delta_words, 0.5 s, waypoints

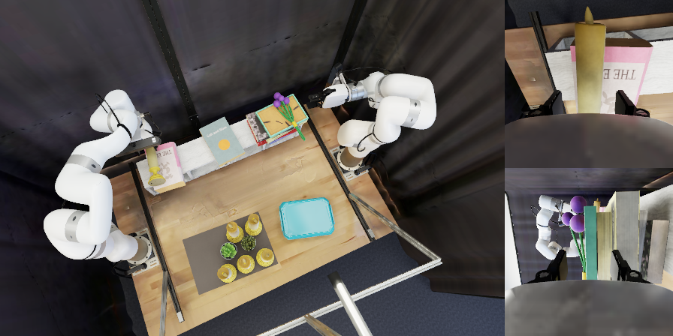R 254 1218 709, -97 0 -26, 0 100 0, 51. L -435 1211 481, 7 97 -25, 95 1 31, 65. Camera 1481, 0 95 31, 100 0 0

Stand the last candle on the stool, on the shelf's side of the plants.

R right 0 open 1 L right 2 down 51 near 9 open 1
